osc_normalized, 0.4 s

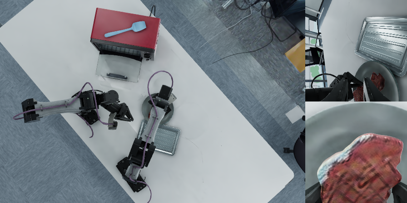R 348 -8 43, 1 1 -100, 9 -100 -1, 66. L 184 21 197, 26 -85 -46, -56 26 -79, 15. Camera 286 -36 1358, 3 6 -100, 81 -58 0

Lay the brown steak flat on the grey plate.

[-0.001, 0.001, 0.003, 0.007, -0.008, -0.001, 0.43, 0.000, 0.000, 0.000, 0.000, 0.000, 0.000, 0.66]
